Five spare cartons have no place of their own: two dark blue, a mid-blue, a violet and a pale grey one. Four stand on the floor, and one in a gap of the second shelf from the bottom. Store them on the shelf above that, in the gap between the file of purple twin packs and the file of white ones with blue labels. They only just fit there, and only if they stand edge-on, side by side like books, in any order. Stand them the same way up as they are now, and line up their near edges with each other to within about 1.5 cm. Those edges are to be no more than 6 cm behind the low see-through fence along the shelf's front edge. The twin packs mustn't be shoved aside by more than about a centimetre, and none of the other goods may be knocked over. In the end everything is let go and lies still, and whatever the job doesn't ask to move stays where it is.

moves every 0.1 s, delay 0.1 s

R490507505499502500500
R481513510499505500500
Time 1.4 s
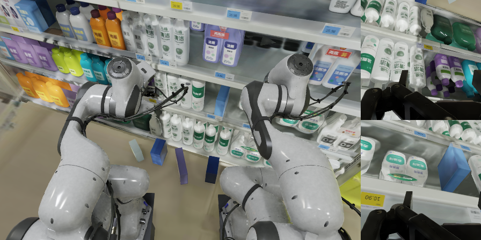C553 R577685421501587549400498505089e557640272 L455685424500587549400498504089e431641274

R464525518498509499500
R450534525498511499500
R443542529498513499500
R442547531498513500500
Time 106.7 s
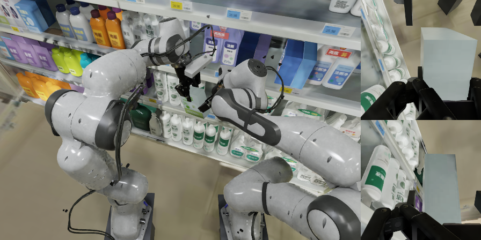C553 R519699423461586533436500423082e588631291 L509699433527594477435500424049e440614341

R480511520498502500500
R487505514
R493501508
R497499504499502500460
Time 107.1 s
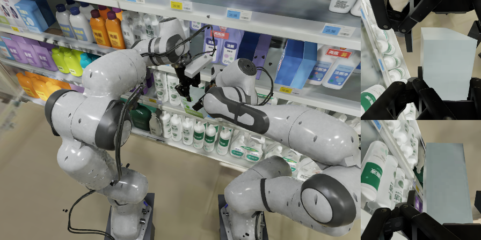C553 R514702427461586532436500423082e586625300 L509699433527594477434500424049e440614341

R498497502499502500460
R499497501499502500460
R499498501499502500460
R499498501499502500460
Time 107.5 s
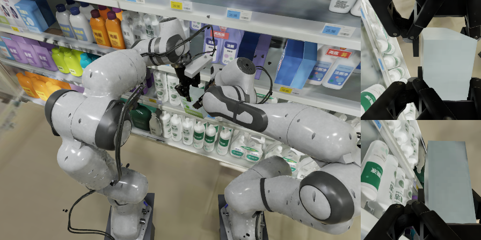C553 R514702428461586532436500423060e585624301 L508699433526594477434500425049e440614341

R500499501499502500460
R500499501499502500460
R500499501499502500460
R500499501499502500460
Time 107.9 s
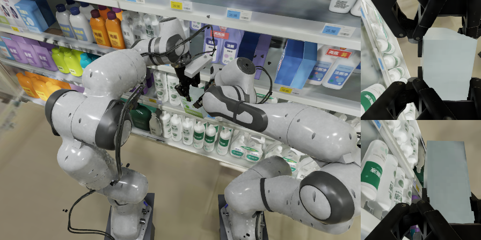C553 R513702428461586532436500423050e585624301 L508699434526594477435500424049e440614341

hold
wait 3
L500498499500500500540
L500496500500500500540
R509495493 L491485508500500500540
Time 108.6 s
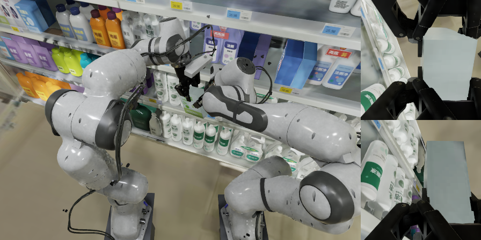C553 R513702429461586532435499424050e585624301 L508699434526594477434500425053e439614341

R518490485 L481476516500500500533
R530483475 L466469524501501501524
R540476467502499499490 L455467529501502502514
R550465466506505501490 L439476523504508505505
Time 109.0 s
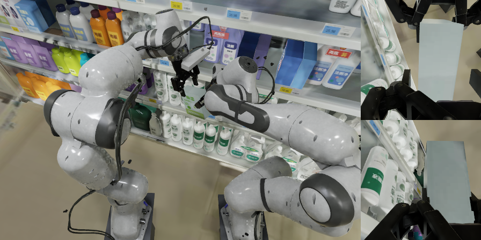C553 R517701426462587530433496426050e585626297 L504691437526594478435500424086e439614342

R556459467509511503490 L429487515507514508500
R565451467512519505490 L423497506510518509500
R570447466514524505490 L421502498512520510500
R574445467515529504490 L428503492511519508500
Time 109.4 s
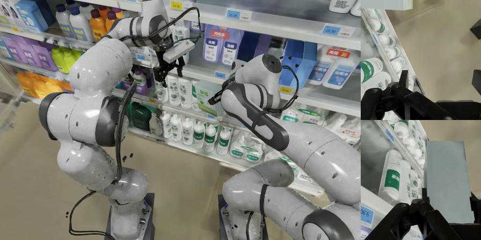C553 R532688421463584539423496436050e585638280 L484686443516597482426499432089e437614340

R575445468516531504490 L436505489510517507500
R573454474516534502490 L452507489509514505500
R569463480516536501490 L464508492508511503500
R562478489514537499490 L478509495506507502500
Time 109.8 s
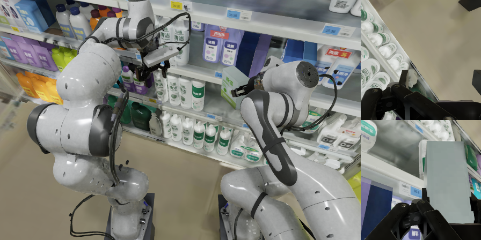C553 R553670415474575561407497464050e573656262 L467684441506599488417498444089e434614333

R557489497513538498490 L487510498504505501500
R551497506513537496490 L492510500503503500500
R548501511512537495490 L494510501503503500500
R544504518511532494490 L494509502503502500500
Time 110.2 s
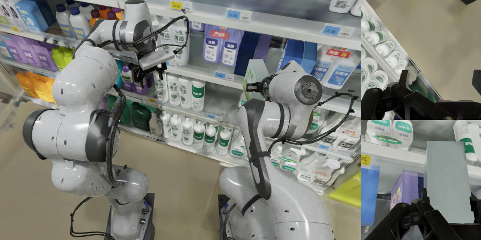C553 R569664415499568573400496502050e555663257 L464685440505599490415499447089e433614329

R543505524510529493490 L494508502503502500500
R538506532508521493490 L495507502503502500500
R533507539506515494490 L495507502503502500500
R526507536504509495490 L495507501503502500500
